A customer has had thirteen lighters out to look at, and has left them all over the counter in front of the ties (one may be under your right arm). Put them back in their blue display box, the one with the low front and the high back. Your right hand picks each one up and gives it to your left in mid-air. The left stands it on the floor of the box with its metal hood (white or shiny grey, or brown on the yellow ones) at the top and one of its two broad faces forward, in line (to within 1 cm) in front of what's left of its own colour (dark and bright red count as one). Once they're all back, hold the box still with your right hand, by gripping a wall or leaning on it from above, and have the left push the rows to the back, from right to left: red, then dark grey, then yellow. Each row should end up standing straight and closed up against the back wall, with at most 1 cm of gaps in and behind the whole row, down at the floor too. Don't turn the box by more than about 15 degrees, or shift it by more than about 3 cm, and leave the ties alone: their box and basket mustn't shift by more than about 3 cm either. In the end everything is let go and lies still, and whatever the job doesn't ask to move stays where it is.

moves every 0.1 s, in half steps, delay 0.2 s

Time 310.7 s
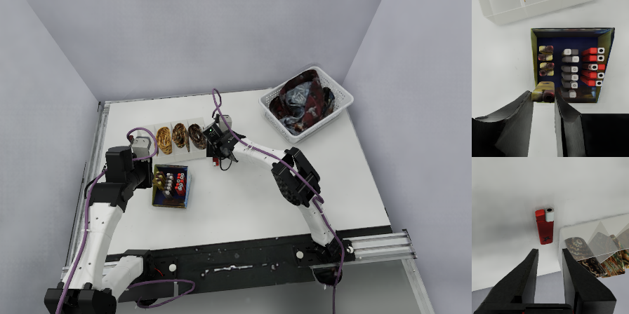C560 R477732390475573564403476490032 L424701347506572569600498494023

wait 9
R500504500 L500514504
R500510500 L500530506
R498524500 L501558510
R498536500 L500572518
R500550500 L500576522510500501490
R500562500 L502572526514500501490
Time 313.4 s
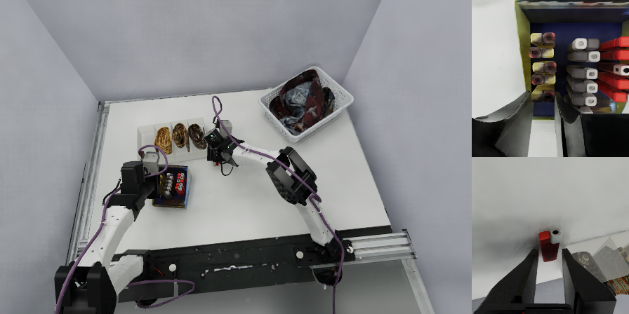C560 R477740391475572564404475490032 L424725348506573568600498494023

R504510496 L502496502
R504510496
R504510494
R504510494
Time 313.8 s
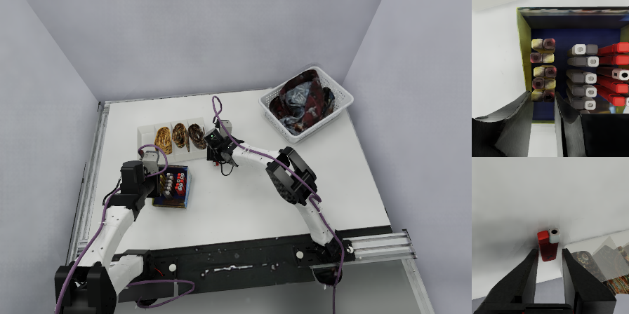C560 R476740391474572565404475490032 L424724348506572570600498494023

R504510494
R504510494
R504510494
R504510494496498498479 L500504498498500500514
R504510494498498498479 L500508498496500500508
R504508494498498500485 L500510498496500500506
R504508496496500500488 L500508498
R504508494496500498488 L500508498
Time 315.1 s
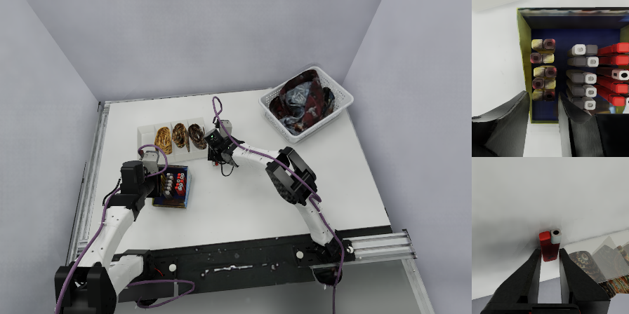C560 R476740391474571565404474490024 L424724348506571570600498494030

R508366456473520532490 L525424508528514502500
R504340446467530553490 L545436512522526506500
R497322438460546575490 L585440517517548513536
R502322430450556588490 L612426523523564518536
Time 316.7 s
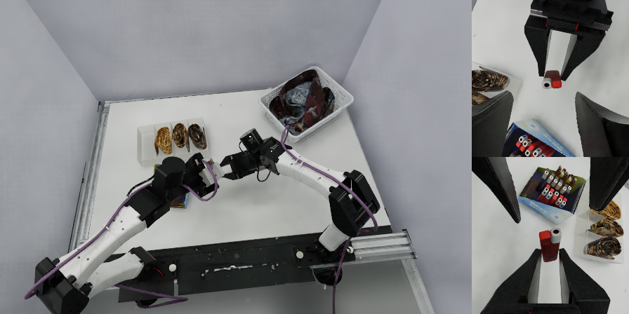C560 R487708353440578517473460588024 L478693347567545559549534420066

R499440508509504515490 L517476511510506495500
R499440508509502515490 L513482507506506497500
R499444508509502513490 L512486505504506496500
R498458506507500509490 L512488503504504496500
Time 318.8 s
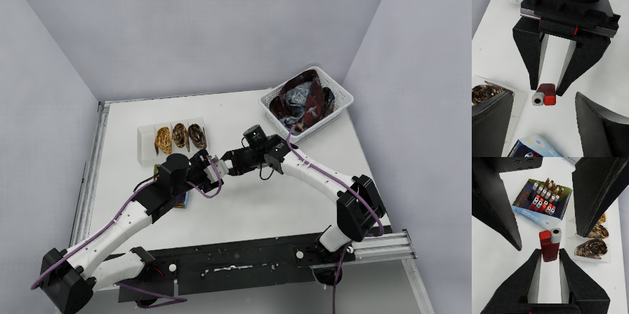C560 R487700355436574520477456587024 L482690350570539560548537420066

hold
L500500498500500502460
L500500500500500502460
L500500500500500500460
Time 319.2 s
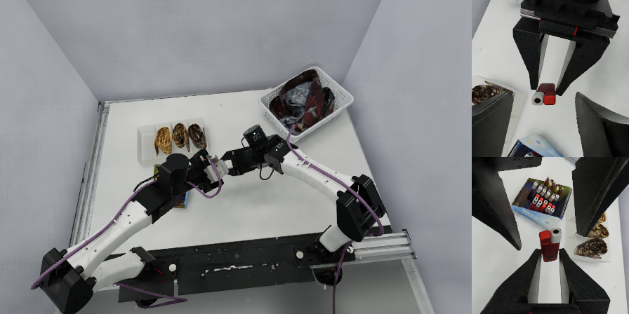C560 R487700355436574520477456587024 L482690350570539560547537420055

L498502500498500500485
L498502500498500500489
L498502498498500500490
L500502498498500500491
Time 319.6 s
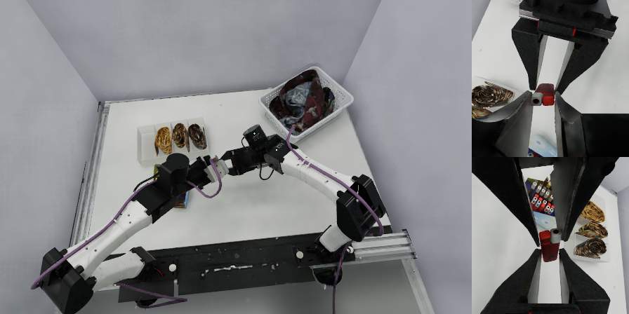C560 R487700355436574521478456587024 L482690350570539560547537420023

L500502498498500500491
R502502498498500500518
R502502498498500500518
R502502498498500500516
hold
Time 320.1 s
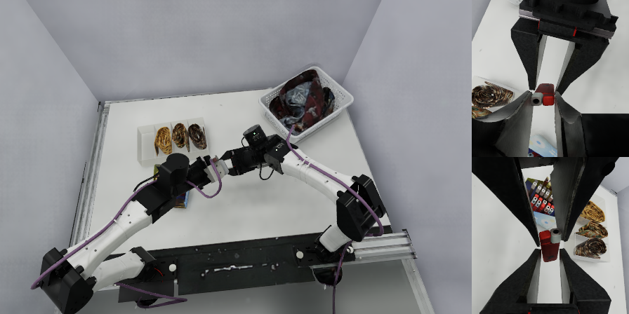C560 R487700355436574521478456587039 L482690350570539560547537420023

hold
hold
hold
R508492495
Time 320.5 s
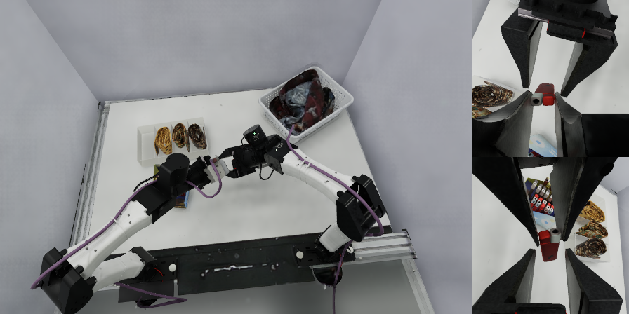C560 R487700355436574521478456587041 L482691350570540559547537420023

R517484493
R525470490502496502500 L496500500498498500490
R533456489506492502500 L494502500496496500490
R516452495521480508500 L470508501482478499490
R494452500533468513500 L448514502470462496490
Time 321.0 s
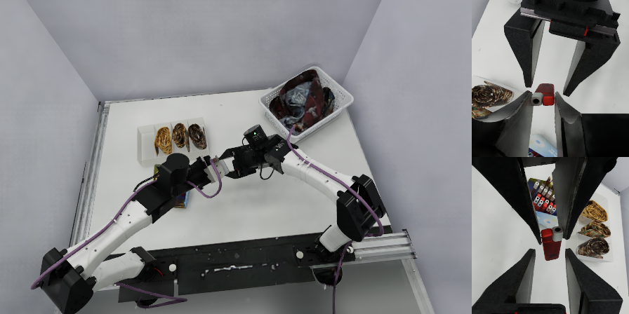C560 R488700354436574519477458588041 L482691350570540559547537420023

R465464509553452518500 L410518498454436492490
R444470521568440524500 L378522496445414491490
R431480532586430527500 L355520482441396489490
R425484538600422532500 L344520469441388487490
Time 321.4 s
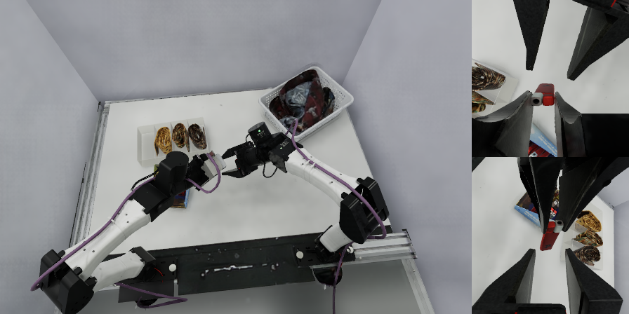C560 R487697354429568518465444575041 L475692349559549564563522425023

R427484538615418536500 L345530457447388490490
R427480538627416541500 L348538451453390490490
R435482539637420546500 L375550457462408495490
R439484537642422548500 L398554467472424498490
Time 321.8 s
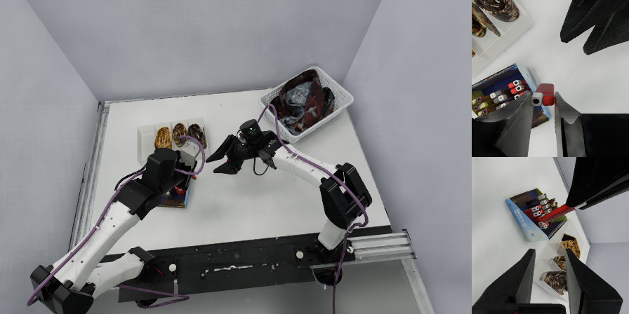C560 R476702359416553513453417532041 L456693345529564571592501461023

R447488536642430548460 L433550482484448501490
R453488534642436548460 L455550490492468503490
R461484531633444547473 L469544491494480505490
R467482529625452545500 L472536494496486506490
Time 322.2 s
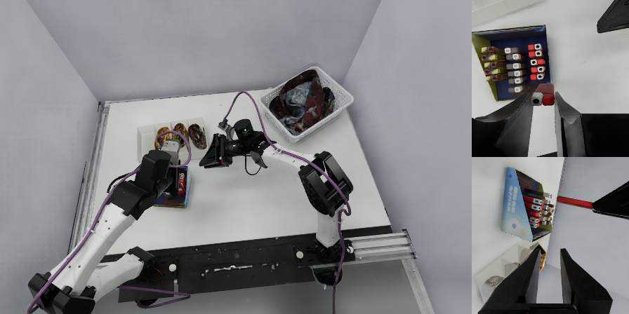C560 R468708363405531504469410468000 L447697342512570570599496487023

R474478524605462541500 L476520498500488504490
R480478522589470536500 L478518498500490506490
R486474519564482527500 L478518498500490506490
R491472515545488520500 L478518498500490506490
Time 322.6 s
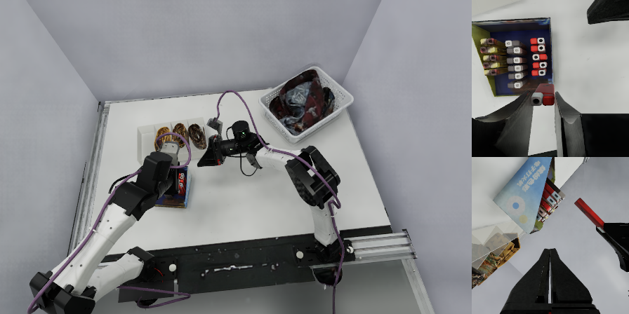C560 R464710365401515494494432427000 L446699342511572569599496489023

R495472514531494515500 L480516498502492504490
R497474514521496510500 L486510501502494504490
R499480514515500507500 L494502501
R499480514513500507500 L500496504
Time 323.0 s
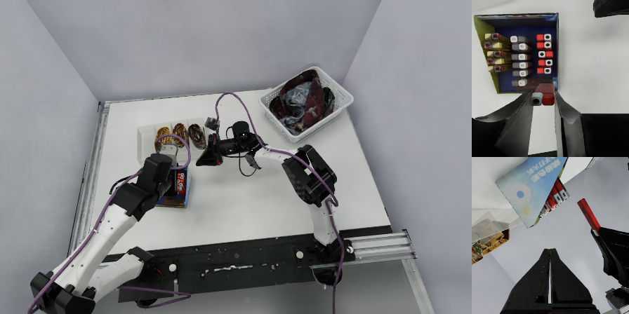C560 R463709365401511491501442418000 L444702341506573568600498493023

R499484512510500505500 L504498502
R499490508506500504500 L504498502
R500494504 L504500500
L504500500
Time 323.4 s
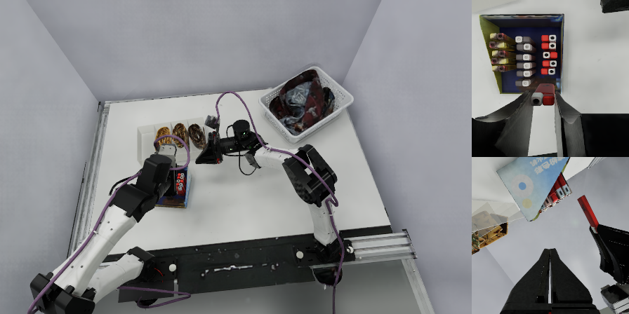C560 R463706367401508491503447415000 L443701341505572570600499494023

R500504498 L504500500
R500506498
R500506498
R500506498
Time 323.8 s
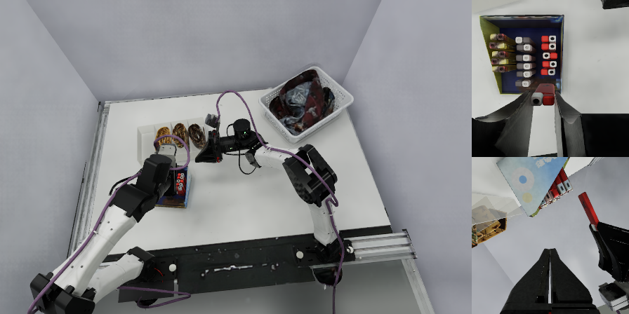C560 R463706367401507491504448415000 L443702341505572569600499494023

R500506498
R500504498
hold
hold
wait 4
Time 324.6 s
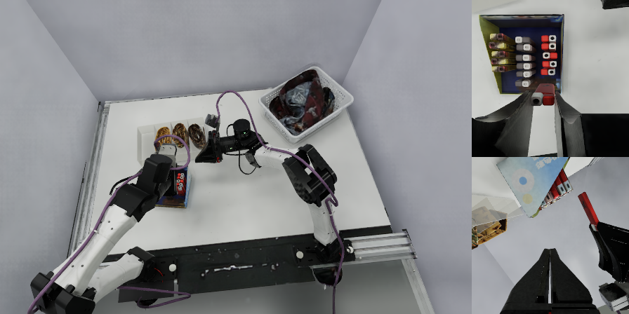C560 R463706367401507491504448415000 L443702341505572569600499494023

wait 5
L502514502
L504528504
L503560506
L504594504
L500612502
L502610502
L503580506
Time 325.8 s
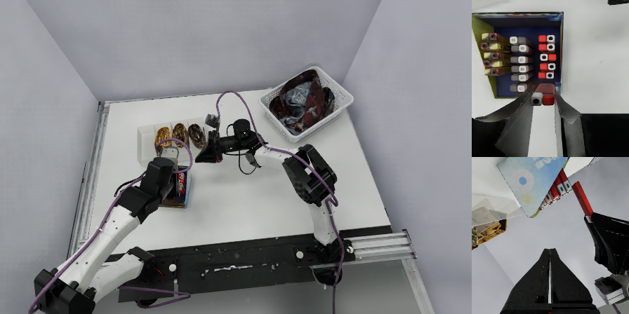C560 R463706367401507491504448415000 L444712342505573568600499494023

L503558508506500497490
L503534510506500495490
L503524508506500497490
L502520502
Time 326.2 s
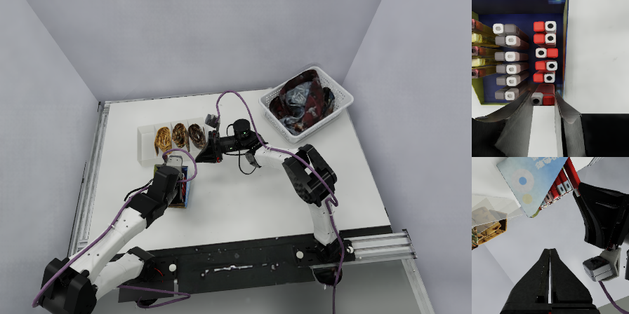C560 R463706367401507491503447415000 L444722342505572569600499494023

L498520498
L495520494
L493522491
L493522489
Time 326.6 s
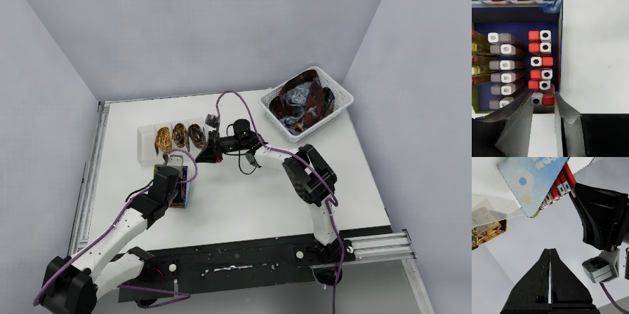C560 R463706367401508491503447415000 L445722344507570571600497493023

L493522489
L495518490
L497510494
hold
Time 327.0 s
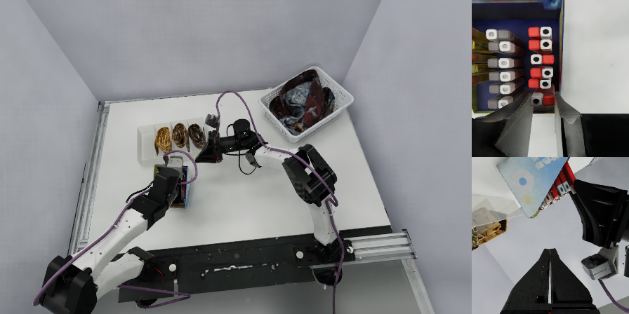C560 R463706367401508491503447415000 L444724343506571570600498493023

hold
hold
hold
R482504502502500500500 L498502500498500502514
R463508505504500502500 L498508498496500502508
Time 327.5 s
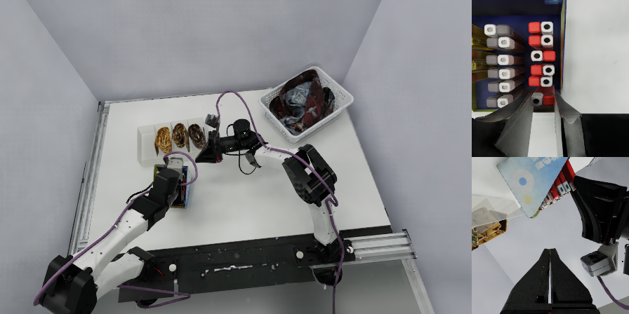C560 R463706367401508491503447415000 L444725342506572570600498493023

R439516507506502504500 L498508498496500502506
R415518509507500507500 L500506498
R425512510509500509500 L498504498
R445506513509502509500 L500504500
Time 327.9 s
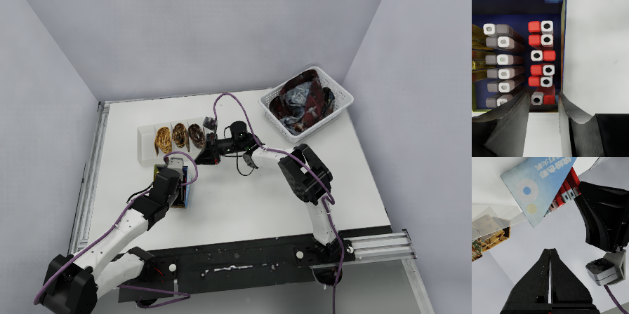C560 R458713367401510491502445416000 L444725342506572569600498493030

R473500516507502507500 L500486502504500498500
R482494519507502507500 L502470502510500495500
R484482519509502509500 L502442504521500490500
R487480517507502509500 L502420502529500486500
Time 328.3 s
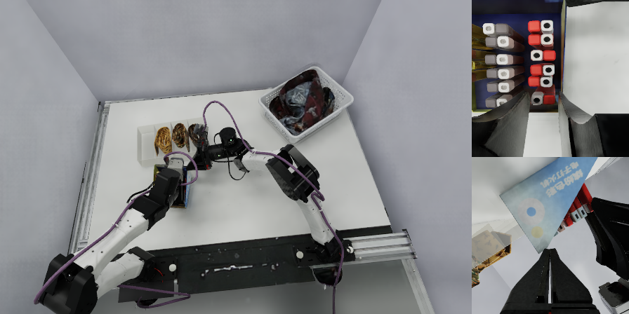C560 R452718365401511490502444417000 L444725342506572569600498493030

R487480515507502507500 L501432482521500492500
R489480513507502507500 L499456462510500501500
R489482513507502507500 L493518441497498514470
R489482515507502507500 L486564429490494521470
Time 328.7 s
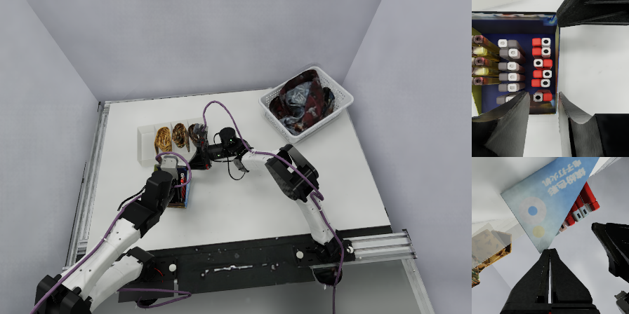C560 R452718366401511490502444417000 L445714342512560579599492491030

R489482513507500507500 L475602438488490523481
R491482509506500504500 L468618453488488525500
R496484504506500504500 L471582486494486520500
R498490500 L485542515501488512500
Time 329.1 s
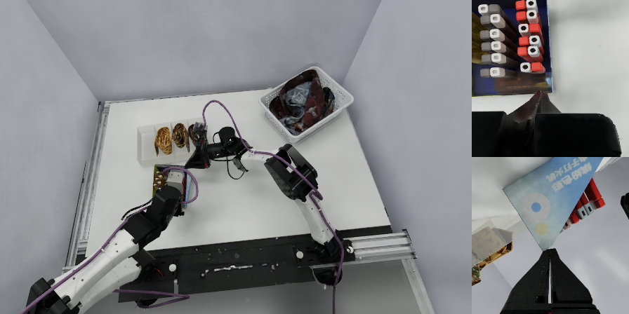C560 R451718368401509492502446416000 L445726331508565575599502488000

R500492498 L498506526506490504500
R502494498 L502494524508492499500
R502496498 L501488516508494499500
L499486514508494499500
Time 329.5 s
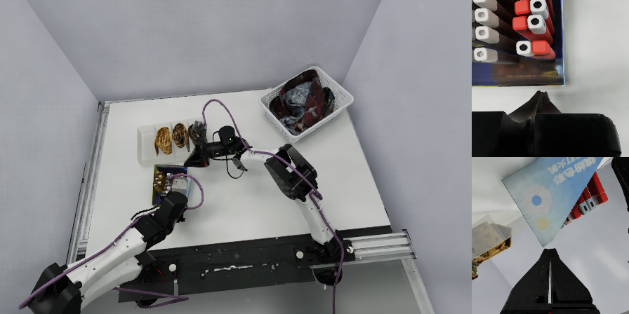C560 R451716368401508492503447415000 L444734331501569573599508490000

L495488510506494500500
L495490508506496500500
L496492506
L498494504
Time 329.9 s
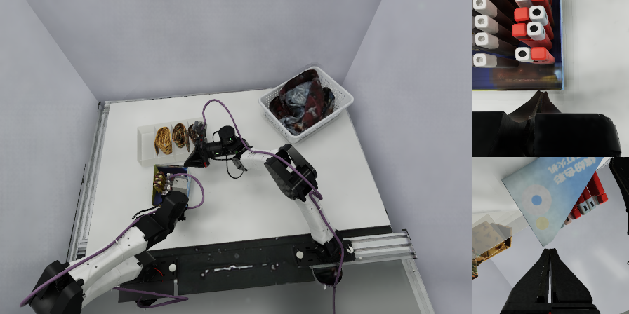C560 R451716368401508492503447415000 L444733332501567574599508492000

L498496504
L500498502
hold
hold
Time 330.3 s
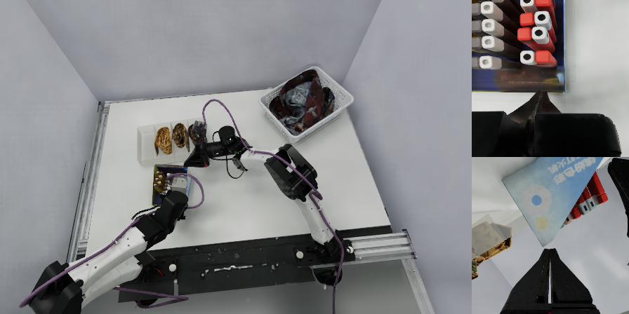C560 R451716368401508492503447415000 L444732333500566576599508493000

hold
R502502498
R502508498498500498500
R502518498
R502526498494500496500 L500502502
R502534498494500496500 L501510508498500502500
R502542498493500493500 L501518514498500506500
R502542498493500493500 L502528520495500508500
R502542498493500493500 L502534524495500510500
R502542496493500493500 L502528528497500508500
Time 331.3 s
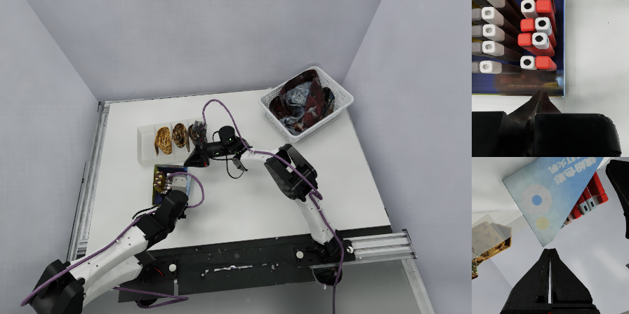C560 R451717368401508492503447415000 L444734334499566575599508494000

R502542496493500493500 L503522532501502508500
R502540498493500493500 L505510535505504506500
R502534498494500496500 L507502535508506505500
R502528498494500496500 L505494537512506503500
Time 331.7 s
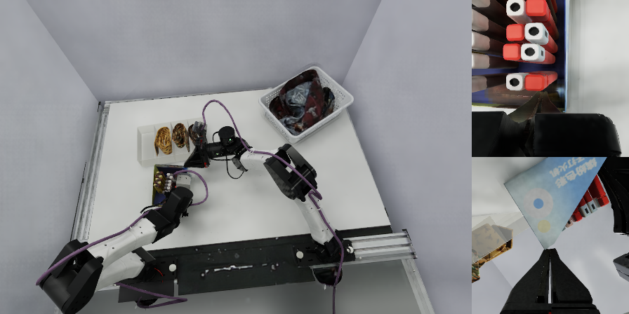C560 R451718368401509492503447415000 L444739338495568573599512495000

R502528496493500493500 L507488541514506503500
R502526496493500493500 L506488543514508503500
R504526496491500491500 L507488541514508505500
R504526496493500491500 L505486541516506503500
